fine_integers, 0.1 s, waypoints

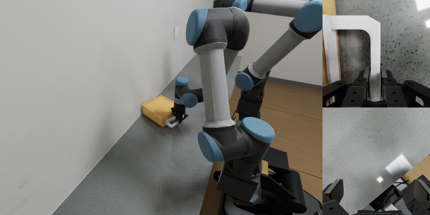R 323 -333 422, -1 1 -100, -67 -74 0, 85. L 394 61 41, 0 0 -100, -94 33 -1, 11. Camera 104 918 798, 35 -73 -59, -90 -44 0
32338,-33323,42182,-29259,11278,283,8499,39422,6055,4060,-18110,25640,-75,1090

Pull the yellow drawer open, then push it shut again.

32330,-33319,42169,-29259,11278,289,8500,39417,6058,4128,-18008,25734,21,20
